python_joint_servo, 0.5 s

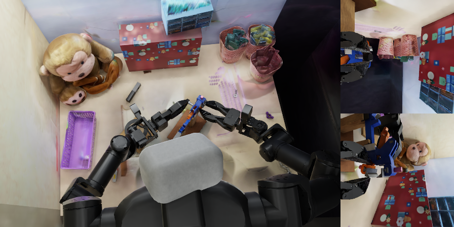R joints -22 -54 66 -79 -54 -32 24, 457 -154 116, 59 78 -19, 78 -62 -9, 32. L joints -17 21 -39 -75 106 27 -20, 470 -78 146, 52 -85 1, -1 0 100, 20. Camera 6 15 1266, 35 -2 -93, -10 -99 -2
right.servo_j([-0.379, -0.939, 1.151, -1.376, -0.950, -0.564, 0.417])
right.gripper.move(0.032)
left.servo_j([-0.290, 0.370, -0.679, -1.309, 1.849, 0.476, -0.349])
left.gripper.move(0.020)

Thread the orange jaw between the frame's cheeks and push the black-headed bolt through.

right.servo_j([-0.379, -0.939, 1.151, -1.376, -0.950, -0.563, 0.416])
right.gripper.move(0.031)
left.servo_j([-0.285, 0.373, -0.679, -1.319, 1.859, 0.472, -0.335])
left.gripper.move(0.000)
